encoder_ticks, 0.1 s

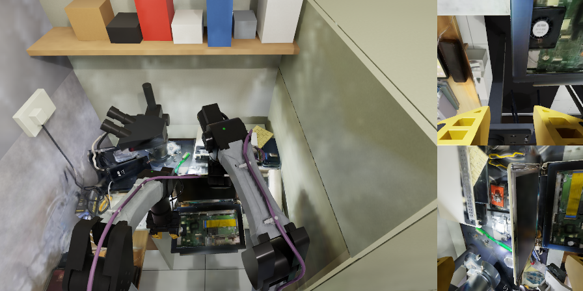R joints 20 100 113 -82 8 109, 363 -55 275, 39 -1 -92, -92 1 -39, 93. L joints -10 94 65 -73 3 -10, 226 118 84, -22 -2 -98, 1 -100 1, 33. Camera -59 -42 830, 67 -1 -74, -1 -100 0
2276,3189,3338,1117,2138,3291,93,1939,3119,2787,1217,2082,1937,33

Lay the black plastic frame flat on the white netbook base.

2276,3189,3338,1117,2138,3291,93,1963,2992,2795,1181,2052,1963,34
